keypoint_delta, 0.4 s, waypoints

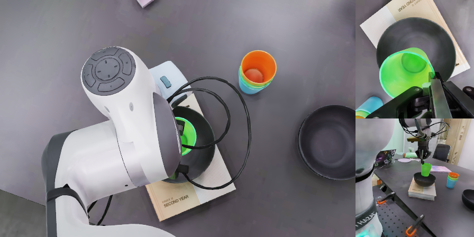R -41 859 163, 13 99 -3, -97 14 19, 3. Camera 1061, 0 98 22, 100 0 0

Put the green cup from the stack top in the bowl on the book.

R499531500496500501505498499
